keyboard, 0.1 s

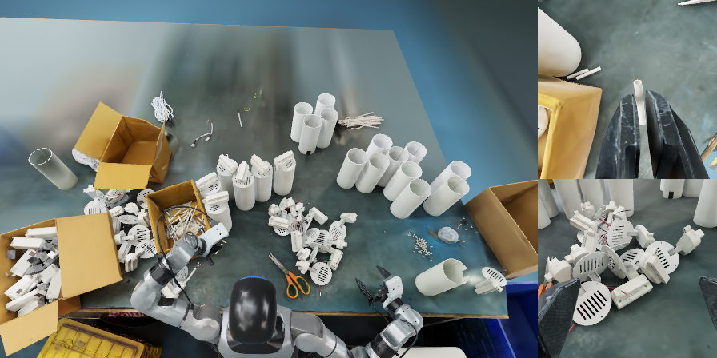R 350 942 242, -44 29 85, 89 6 44, 82. L -144 943 331, 41 86 31, 57 2 -82, 5. Camera 1123, 2 84 54, 100 -3 0

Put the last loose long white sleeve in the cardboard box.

L> a12 r10 w5 i1 q3 l3 x5
